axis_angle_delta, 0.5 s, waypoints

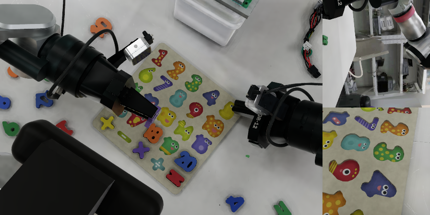R 354 -102 31, -11 81 -58, 99 13 0, 0. L 233 36 144, 1 -100 0, -3 0 100, 37. Camera 148 -45 826, 15 10 -98, 54 -84 0

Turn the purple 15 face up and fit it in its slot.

right position: 0.0 0.0 0.0; rotation: -0.92 -0.16 0.35 0.2
left position: 1.0 -4.9 15.8; rotation: 0.07 -0.82 -0.57 30.8; gripper: 2.6
